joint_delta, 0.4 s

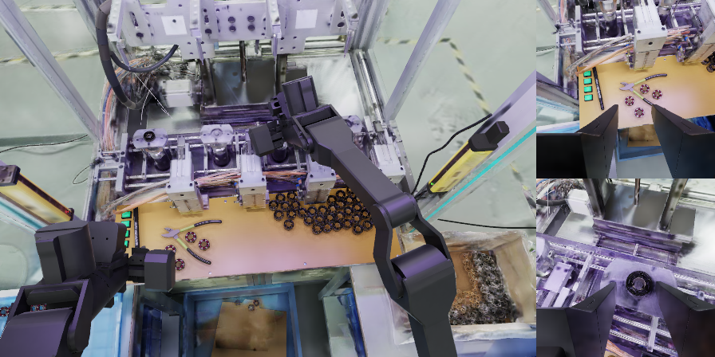R joints 17 143 122 -27 0 0, 613 -62 169, 63 19 -75, 29 -96 0, 36. L joints 1 72 46 -26 5 7, 330 240 233, 61 -8 -79, -14 -99 0, 31. Camera 149 22 832, 45 -5 -89, -9 -100 1

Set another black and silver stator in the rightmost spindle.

R500454466488500500496 L500500500500500500501
